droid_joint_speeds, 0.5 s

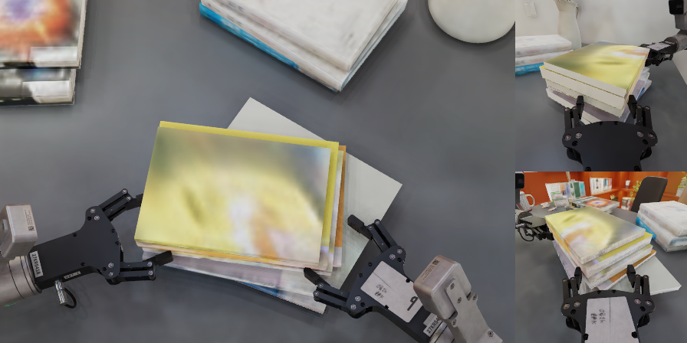R joints -11 29 -18 -108 16 2 49, 325 -3 82, 30 94 -15, 95 -30 0, 70. L joints 10 82 64 -107 -42 -58 2, 265 203 71, 71 -71 -4, -70 -71 7, 69. Camera 120 3 801, 33 15 -93, 41 -91 0

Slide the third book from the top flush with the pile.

[-0.03, -0.05, -0.01, 0.18, -0.03, -0.39, 0.03, 0.00, 0.06, -0.03, 0.00, -0.03, 0.29, 0.04, 0.33, 0.01]
